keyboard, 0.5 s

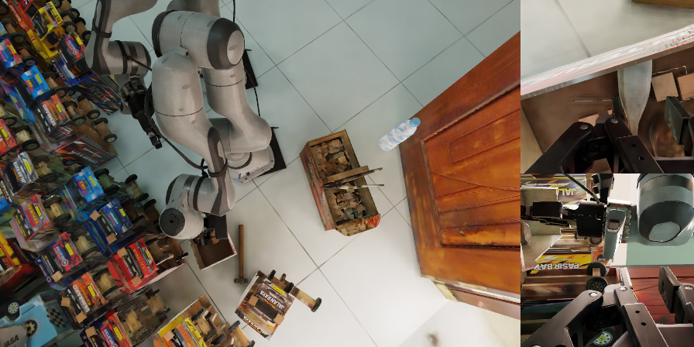R -326 911 299, 44 -5 -90, -3 -100 4, 29. L -179 1098 46, 12 99 1, 11 0 -99, 39. Camera 1229, 1 98 21, 100 -1 0

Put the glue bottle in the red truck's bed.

L> a13 r107 s1 x1
